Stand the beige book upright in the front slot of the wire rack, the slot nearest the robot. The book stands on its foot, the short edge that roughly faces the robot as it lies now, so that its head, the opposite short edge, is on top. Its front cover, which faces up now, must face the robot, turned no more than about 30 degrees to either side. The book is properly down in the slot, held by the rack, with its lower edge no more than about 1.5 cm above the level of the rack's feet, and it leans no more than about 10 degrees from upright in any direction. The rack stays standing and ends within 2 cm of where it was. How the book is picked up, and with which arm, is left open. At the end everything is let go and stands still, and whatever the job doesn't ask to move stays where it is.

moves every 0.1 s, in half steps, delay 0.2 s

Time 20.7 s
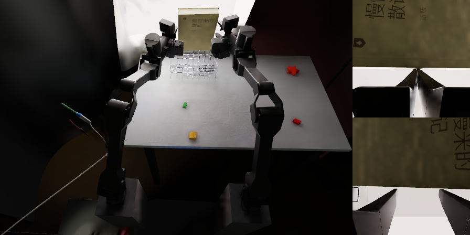C557 R543639460461500592499400500054 L500639462546485588500599517000

R474494493501492501500 L525490487503506500500
R476494494501494501500 L524494489500506500500
R477494493501494499500 L522494488501508501500
R474496493500492500500 L521494489503508500500
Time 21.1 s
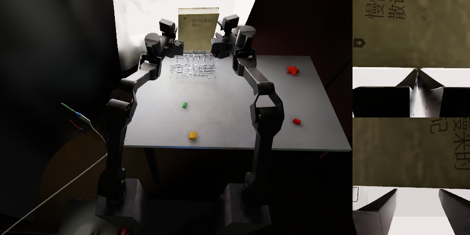C557 R543639460461500592499400499054 L500639462546484588500598517000

R474496493500492500500 L522494490503506500500
R476492494503494500500 L522494490500506500500
R476494494503494500500 L524494489501506501500
R476494494501492501500 L522492488503508500500
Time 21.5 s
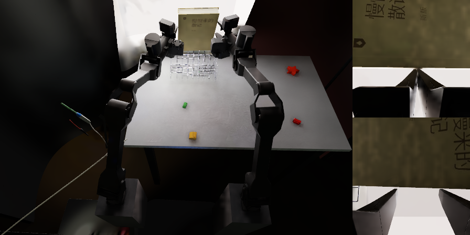C557 R543639460461500592499400500054 L500639462546484587500598518000

R477494493500492500500 L524494489503508500500
R477494493500494500500 L524496489500508500500
R476496494501494499500 L524494489501506501500
R474494493503492500500 L524492489503506500500
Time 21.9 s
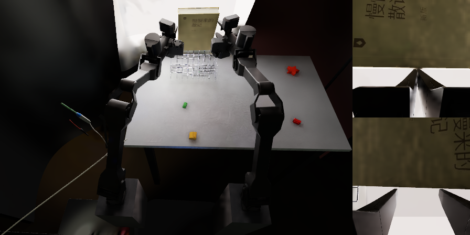C557 R543639460461500592499400500054 L500639462546484587500598518000

R477494493503494500500 L524492489503506500500
R474494493501494501500 L522492488503508500500
R474494493500492500500 L524494489501508501500
R474494493500492500500 L522496490500506500500
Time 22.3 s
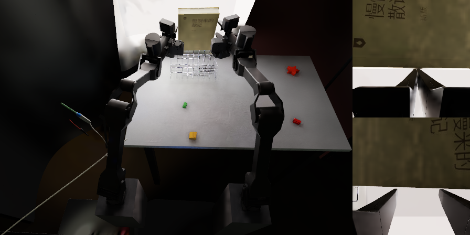C557 R543639460461499592499400499054 L500639462546484587500598518000

R476494494503494500500 L524494489500506500500
R474492493501494501500 L525492487503508500500
R476494494501492501500 L522492488503508500500
R477494493501492499500 L522494488503506500500
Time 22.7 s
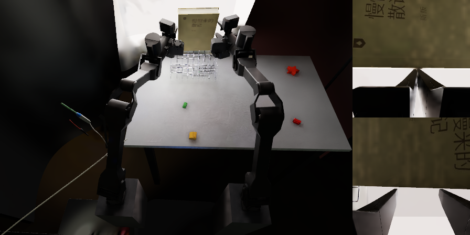C557 R543639460461500592499400500054 L500639462546485588500599517000

R477492493501494499500 L524494489501506501500
R474492493503494500500 L522492490501506501500
R474494493501492501500 L524490489501508499500
R474494493501492501500 L522492488501508499500
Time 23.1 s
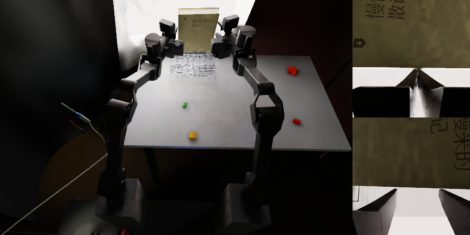C557 R543639460461500592499400500054 L500639462546484588500598517000

R476494494500494500500 L522494488501506501500
R474496493500494500500 L524494489501506501500
R474494493503492500500 L524494489503508500500
R477496493503492500500 L524492489503508500500
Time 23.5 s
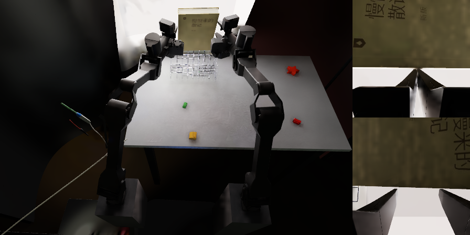C557 R543639460461500592499400500054 L500639462546485588500599517000

R476494494500492500500 L522492488503508500500
R476496494500494500500 L524496489500508500500
R476494494500494500500 L524494489500506500500
R474496493500494500500 L524492489501506501500
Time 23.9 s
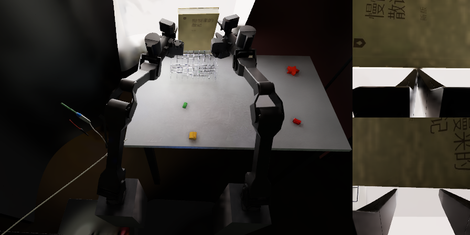C557 R543639460461500592499400500054 L500639462546484587500598518000

R477492493503494500500 L524494489503506500500
R474494493503492500500 L522492488503508500500
R474494493503492500500 L522492488503508500500
R476496494500492500500 L522494490501506501500
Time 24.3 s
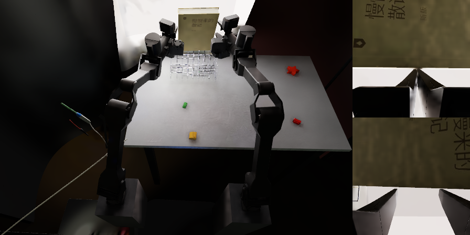C557 R543639460461500592499400500054 L500639462546484588500598517000

R477494493500494500500 L524494489501506501500
R474494493501494501500 L524492489503508500500
R474494493503492500500 L522492488503508500500
R474494493501492499500 L522492488501506499500
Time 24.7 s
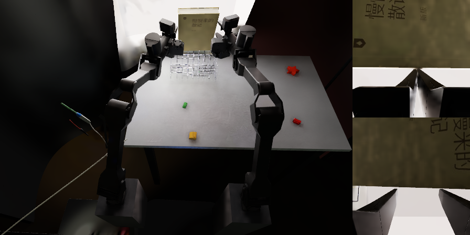C557 R543639460461500592499400500054 L500639462546484588500598517000

R476496494500494500500 L524496489500506500500
R474494493501494501500 L524492489501506501500
R474494493501492501500 L524492489503508500500
R477494493503492500500 L524492489503508500500
